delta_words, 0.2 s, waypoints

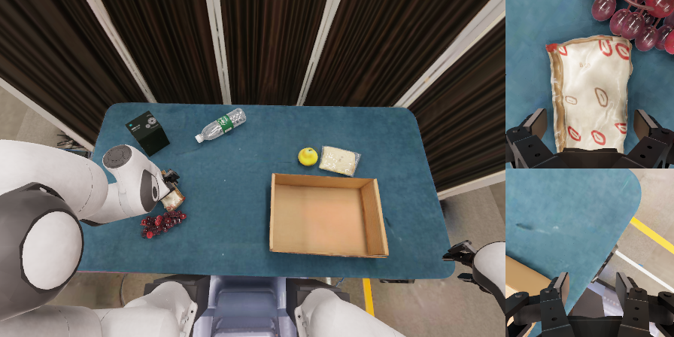R 550 659 -28, 0 100 0, 52 0 -86, 46. L -326 836 231, 0 100 1, -76 1 -65, 85. Camera 865, 1 93 36, 100 -1 0

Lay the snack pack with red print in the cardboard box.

R right 0 close 1 L left 1 down 16 away 9 tipnear 1 open 1
